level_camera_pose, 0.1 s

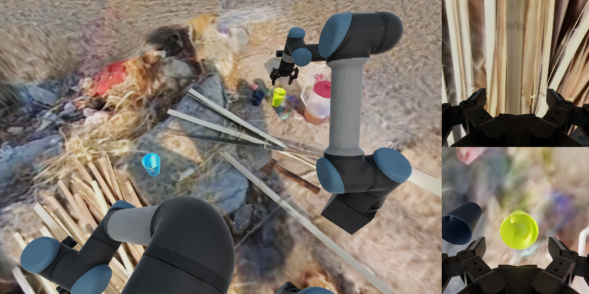R 337 860 1095, -5 100 0, 99 5 11, 85. L -408 874 136, 2 100 -1, 62 0 78, 85. Camera 1042, 0 80 60, 100 0 0
R584715524495600500599505511085 L398719284502600499562500578085

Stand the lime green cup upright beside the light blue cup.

R586715524495600500599505511085
